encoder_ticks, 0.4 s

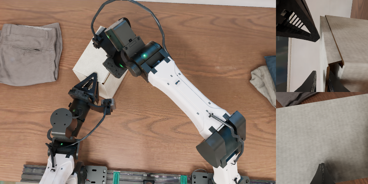R joints 46 120 117 -51 -8 -9, 368 147 228, 32 50 -81, 83 -55 0, 0. L joints -3 50 8 39 15 84, 304 196 214, 95 -29 -6, -9 -9 -99, 13. Camera 48 39 921, 29 2 -96, 6 -100 0
2566,3417,3378,1470,1960,1944,0,2019,2621,2136,2494,2223,3000,13

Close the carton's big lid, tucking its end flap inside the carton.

2566,3421,3378,1474,1968,1945,0,2096,2354,2128,2256,2296,2996,60
